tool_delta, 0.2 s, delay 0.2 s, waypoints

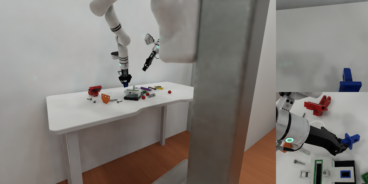R 46 84 1009, -52 84 -17, 20 31 93, 22. L -87 191 1008, 1 89 46, 94 -17 30, 16. Camera 273, 0 24 97, 100 0 0

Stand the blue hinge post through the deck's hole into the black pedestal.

R500500500501500500501 L505508479496502466484
